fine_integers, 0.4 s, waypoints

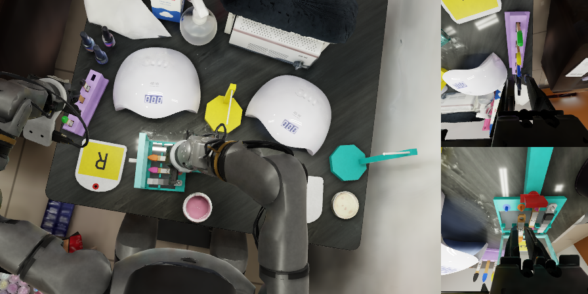R 222 62 42, -3 32 -95, -100 -9 0, 11. L 308 275 113, 34 -6 -94, 21 98 1, 18. Camera 146 30 859, 15 -9 -99, 17 -98 11
22184,6211,4236,-21371,19528,3554,1064,30849,27532,11279,2977,27733,-392,1847

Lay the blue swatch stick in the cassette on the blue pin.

22129,6222,3919,-21519,19496,3610,536,31096,27434,10273,2993,27735,-516,1890
